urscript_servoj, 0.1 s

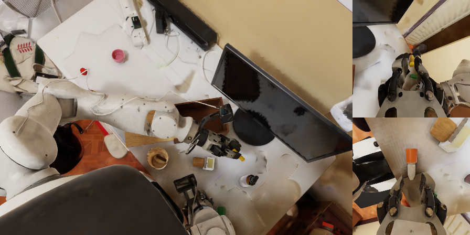R joints -47 -43 10 -120 -49 0 61, 243 -49 44, 11 38 -92, 96 -27 0, 43. L joints 62 -54 -38 -99 4 -3 -15, 427 -15 177, 49 -83 -25, -45 -49 74, 13. Camera 200 -2 1041, 17 22 -96, 79 -61 0
servoj([-0.8227, -0.7588, 0.1778, -2.1013, -0.8561, 0.0069, 1.0706]) # right
rq_move(163) # right
servoj([1.0756, -0.9477, -0.6588, -1.7363, 0.0770, -0.0557, -0.2547]) # left
rq_move(228) # left

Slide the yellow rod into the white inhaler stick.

servoj([-0.8284, -0.7864, 0.1680, -2.0663, -0.8677, 0.0103, 1.0664]) # right
rq_move(161) # right
rq_move(255) # left
